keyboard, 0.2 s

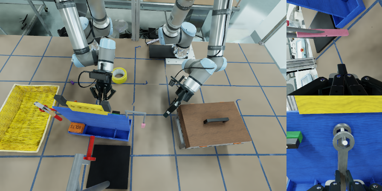R -180 639 295, -10 57 -82, -99 0 12, 13. L 149 636 246, -56 61 -56, 30 78 55, 0. Camera 813, 5 87 49, 100 -5 0

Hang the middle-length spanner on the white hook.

R> f2 s6 k2 x13
